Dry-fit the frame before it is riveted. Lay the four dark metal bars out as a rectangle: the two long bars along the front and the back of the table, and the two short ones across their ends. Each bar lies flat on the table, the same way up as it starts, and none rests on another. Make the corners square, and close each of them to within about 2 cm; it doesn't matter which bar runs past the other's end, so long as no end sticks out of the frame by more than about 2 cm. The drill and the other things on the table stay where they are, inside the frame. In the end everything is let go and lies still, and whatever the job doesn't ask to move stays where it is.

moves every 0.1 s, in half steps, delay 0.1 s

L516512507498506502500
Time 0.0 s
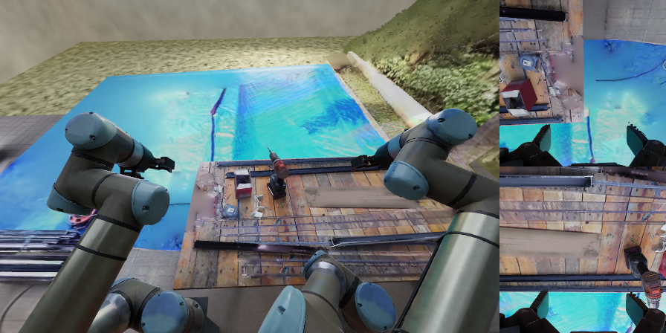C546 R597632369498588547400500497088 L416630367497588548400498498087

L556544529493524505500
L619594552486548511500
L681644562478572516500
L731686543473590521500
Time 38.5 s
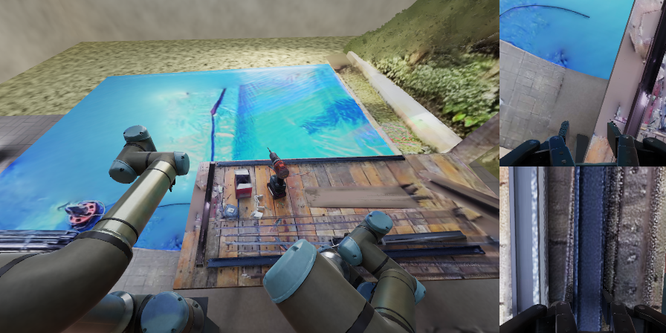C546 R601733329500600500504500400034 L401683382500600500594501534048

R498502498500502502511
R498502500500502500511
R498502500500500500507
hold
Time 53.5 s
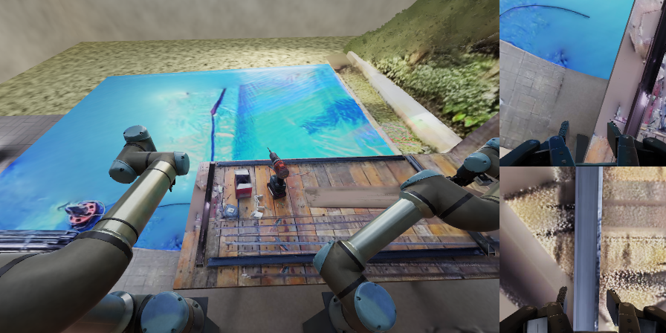C546 R761722410500600500400500496048 L401683382500600500594501534048

hold
hold
R497484492
R487444472
R470390442
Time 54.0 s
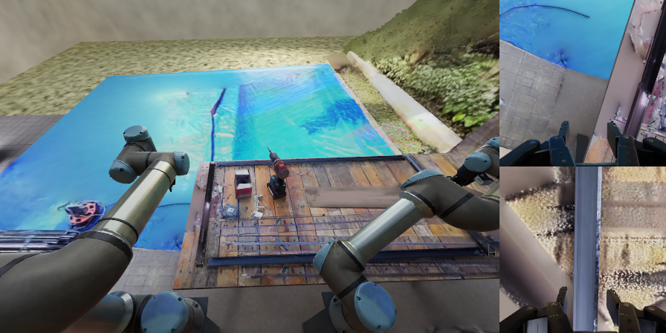C546 R760718409500600500400500496048 L401683382500600500594501534048

R451348415
R429328397
R414334389
R407356394
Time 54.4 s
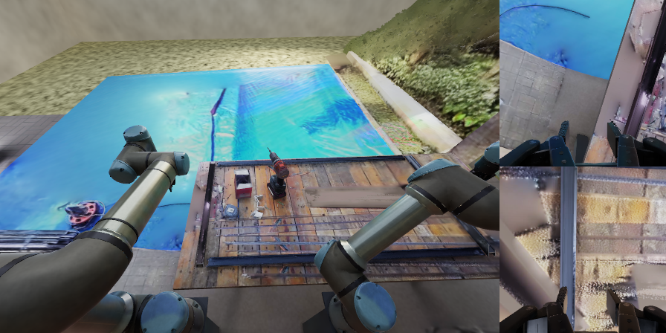C546 R750693394500600500400500496048 L401683382500600500594501534048

R416390413
R443432443
R475472472
R495496493
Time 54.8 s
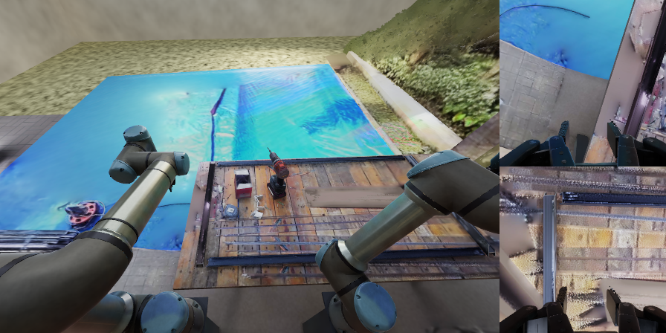C546 R737673379500600500400500496048 L401683382500600500594501534048

hold
hold
hold
hold
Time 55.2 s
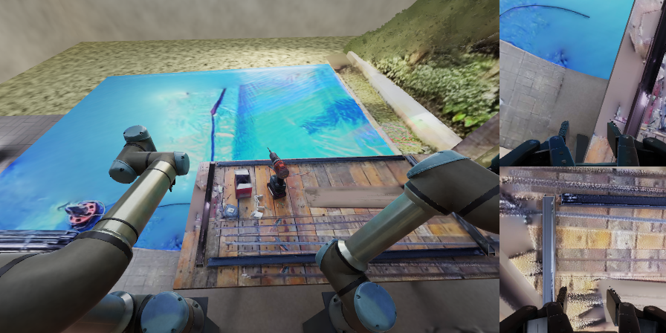C546 R737673379500600500400500496048 L401683382500600500594501534048

hold
hold
hold
hold
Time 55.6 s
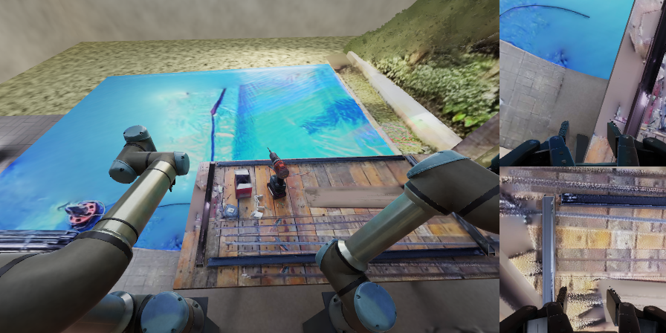C546 R736673379500600500400500496048 L401683382500600500594501534048

hold
hold
hold
hold
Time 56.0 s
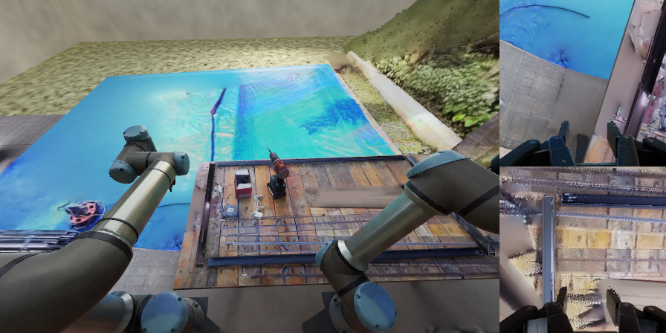C546 R737673379500600500400500496048 L401683382500600500594501534048

done
